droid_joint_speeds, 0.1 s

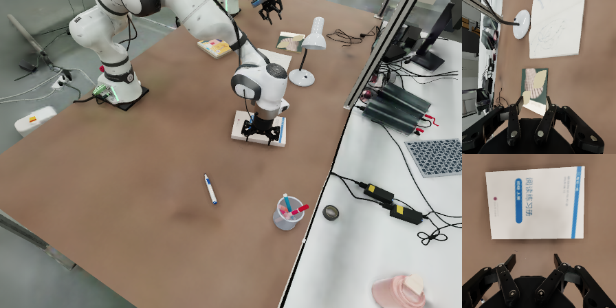R joints 0 43 2 -92 -3 134 -104, 689 -503 49, -1 0 -100, 95 32 -1, 89. L joints -39 -6 15 -159 112 160 -53, 404 358 124, 61 4 -79, -77 -22 -60, 59. Camera 861 -1163 862, -24 54 -80, 88 47 6

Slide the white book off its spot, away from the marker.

[0.01, 0.13, 0.00, 0.02, -0.01, 0.11, 0.02, 0.00, 0.00, 0.00, 0.00, 0.00, 0.00, 0.00, 0.00, 0.33]
